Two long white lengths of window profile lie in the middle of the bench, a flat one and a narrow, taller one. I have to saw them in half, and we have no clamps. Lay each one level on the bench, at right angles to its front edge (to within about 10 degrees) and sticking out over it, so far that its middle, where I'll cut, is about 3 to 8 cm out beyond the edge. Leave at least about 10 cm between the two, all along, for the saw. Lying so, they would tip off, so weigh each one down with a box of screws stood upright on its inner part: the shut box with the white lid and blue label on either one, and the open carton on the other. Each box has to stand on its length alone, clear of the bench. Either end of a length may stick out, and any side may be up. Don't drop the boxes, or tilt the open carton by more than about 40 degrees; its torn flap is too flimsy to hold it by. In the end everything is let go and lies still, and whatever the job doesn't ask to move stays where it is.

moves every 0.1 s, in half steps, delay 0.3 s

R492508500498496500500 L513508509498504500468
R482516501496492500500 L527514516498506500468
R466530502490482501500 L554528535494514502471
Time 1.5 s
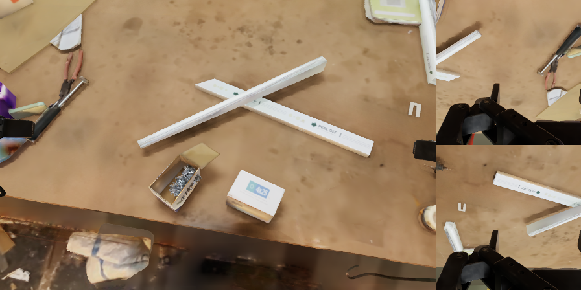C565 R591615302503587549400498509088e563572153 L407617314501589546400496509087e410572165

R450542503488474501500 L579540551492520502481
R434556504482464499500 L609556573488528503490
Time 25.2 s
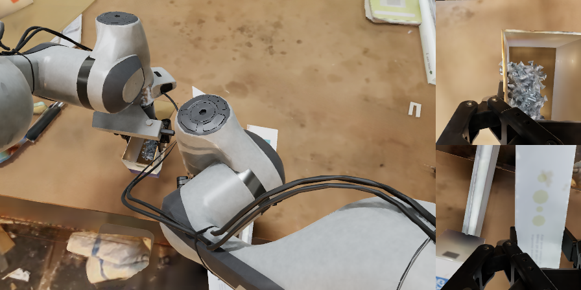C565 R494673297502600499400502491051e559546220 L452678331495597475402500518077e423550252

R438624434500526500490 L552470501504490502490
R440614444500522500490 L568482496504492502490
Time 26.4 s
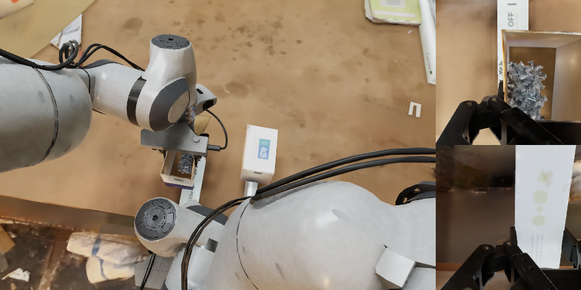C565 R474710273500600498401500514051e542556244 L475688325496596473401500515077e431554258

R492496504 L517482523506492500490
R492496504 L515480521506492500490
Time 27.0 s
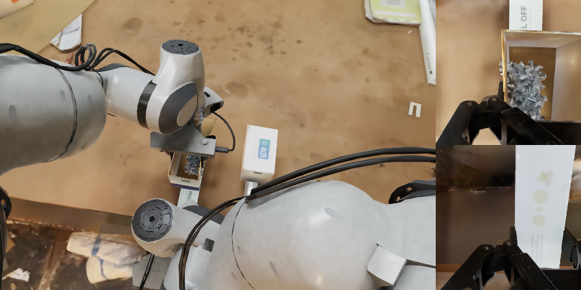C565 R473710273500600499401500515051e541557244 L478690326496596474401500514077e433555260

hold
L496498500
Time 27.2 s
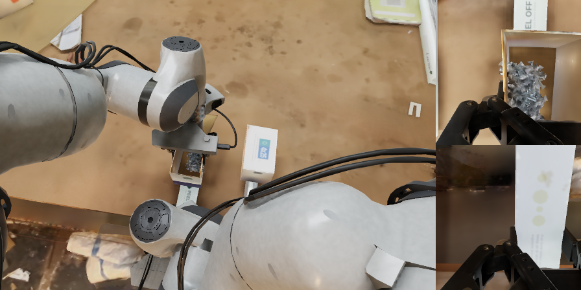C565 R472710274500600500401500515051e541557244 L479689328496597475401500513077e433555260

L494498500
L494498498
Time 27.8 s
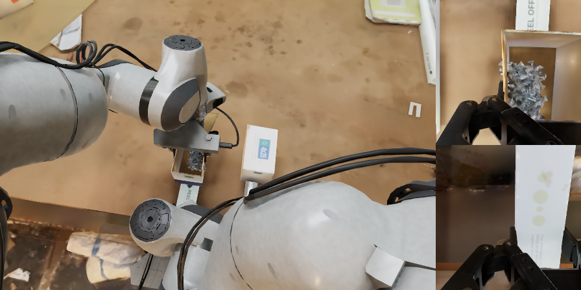C565 R472710274500600500401500516051e540557244 L480688328497597476401500513077e433555260

L496500496
L496502496
L496502498
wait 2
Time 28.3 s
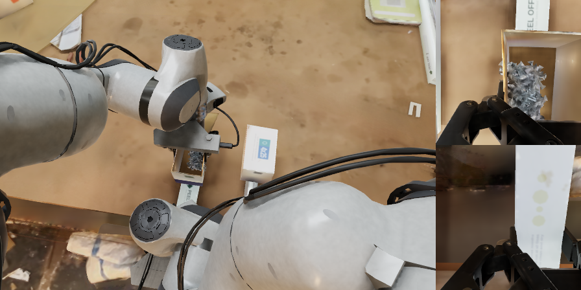C565 R472710274500600500401500516051e540557244 L480688328496597476401500513077e433555260

hold
hold
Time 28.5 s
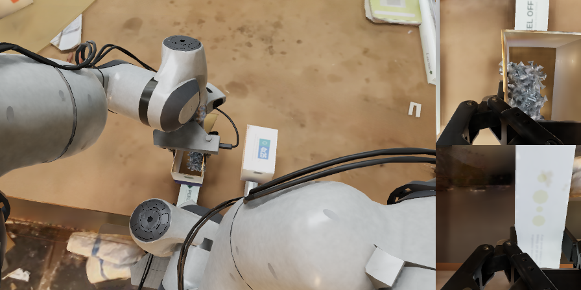C565 R472710274500600500401500516051e540557244 L480688328496597476401499513077e433555260

L504510504
L508522505
L508528505
L508534505
L508530503
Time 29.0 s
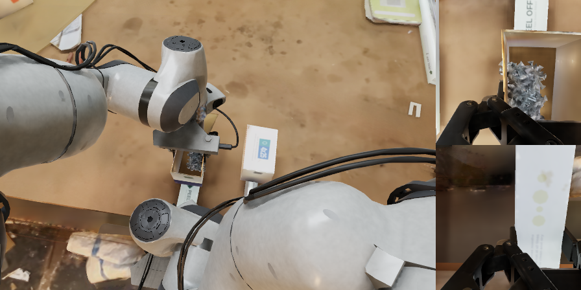C565 R472710274500600500401500516051e540557244 L480689328496597476401499513077e433555260

L508524503
L508518503
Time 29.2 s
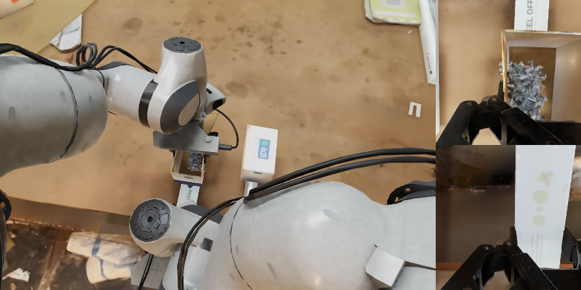C565 R472710274500600500401500516051e540557244 L480689328496597477401499513077e433555260

L508516503
R498502500 L508516503498500500514
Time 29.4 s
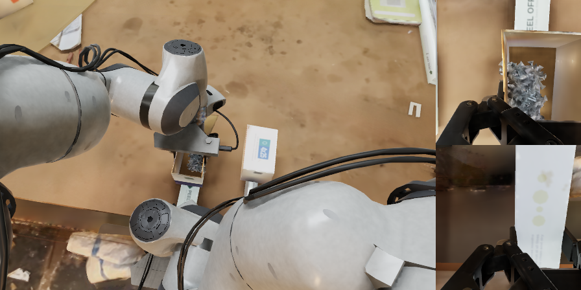C565 R473710274501600500401501516051e540557244 L480691328496597477401499513077e433556261

R498508500 L506516504498500500511
R498510500 L506516504498500500511
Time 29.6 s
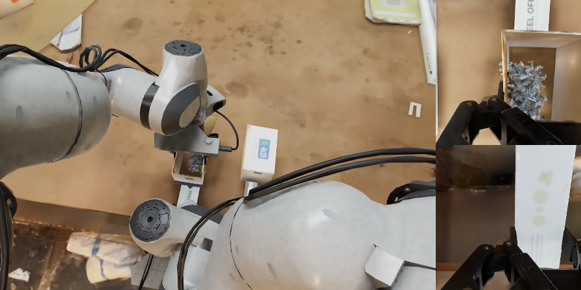C565 R473710274501600500401501516051e540557244 L480691328496597477401499513077e433556261

R498510500 L506516504498500500506
R498510500500500502529 L504500500
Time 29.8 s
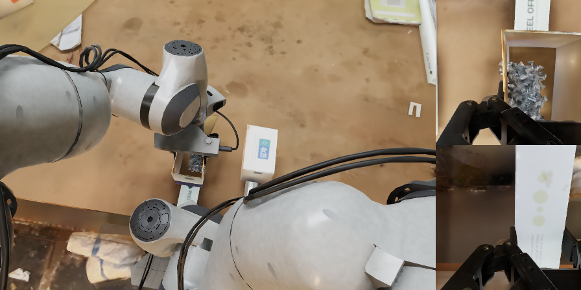C565 R473710274501600500401501516051e540557244 L480691328496597477401499513079e433556261

R496508500500500502529 L502482498
R496492500500500502529 L500446498
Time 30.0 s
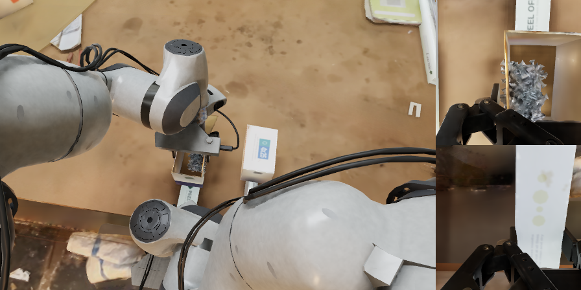C565 R473711274501600500401501515051e540557244 L480691329497597477401500513088e434556261

R498476498498502502522 L498414494
R510450493498502500514 L484388503
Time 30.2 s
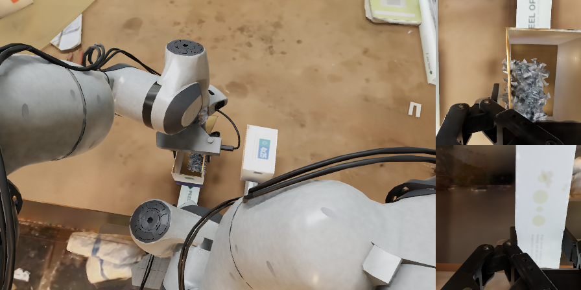C565 R473711274501600500401501515054e540557245 L481691329497597477401500513087e434556262

R521426487498500500506 L473374512
R545420481 L453384525
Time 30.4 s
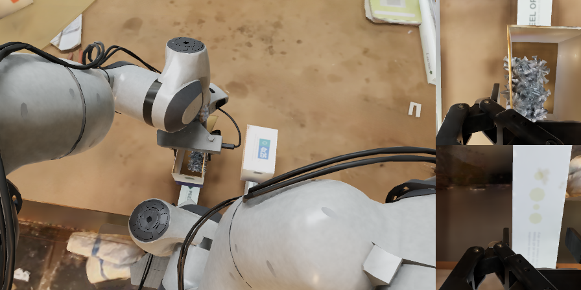C565 R472710275500600501401500515070e540557244 L481689330497597477401500513087e434556261

R568426472 L438402534
R578448469 L438432532
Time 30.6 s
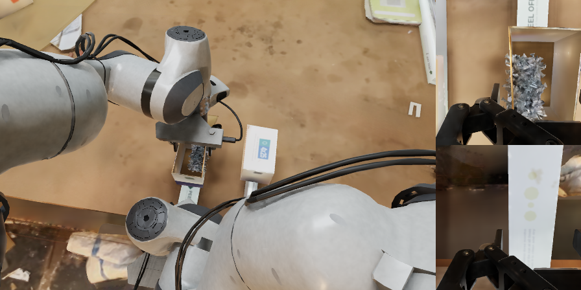C565 R471707274500600500401500516080e542556242 L482682331497597477401500514087e432555259

R578468471 L445456525
R561486478 L463476510494502500500
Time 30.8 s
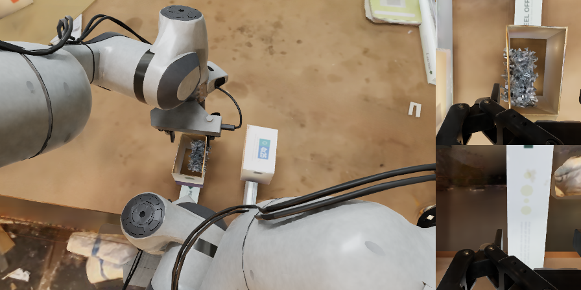C565 R471700274500600500401500516080e545553237 L480673334497597478401500513087e430553256

R545496485 L476488497494504500500
R531504490 L483492491494504500500
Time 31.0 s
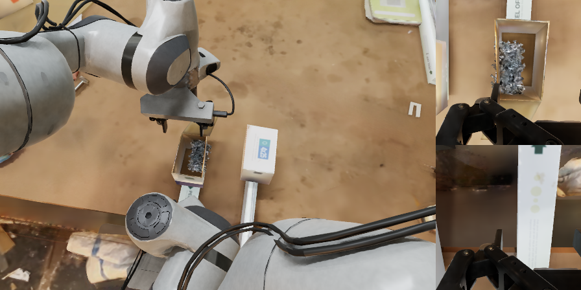C565 R475696272500600500401500516080e549550231 L476668337497598478401500511087e429552255

R524506495 L485494491494504500500
R520506495 L485494491496504500500
